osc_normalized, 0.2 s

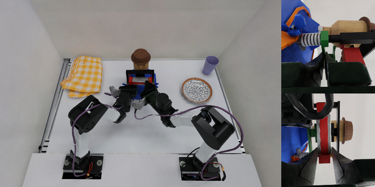R 386 -27 183, 79 61 -7, 9 0 100, 31. L 437 38 132, 100 -8 -6, 6 0 100, 5. Camera -139 -17 935, 53 2 -85, 1 -100 -2

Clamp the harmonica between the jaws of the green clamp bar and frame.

[0.004, 0.003, 0.004, 0.004, -0.001, 0.006, 1.00, 0.000, 0.000, 0.000, 0.001, 0.007, 0.008, 1.00]
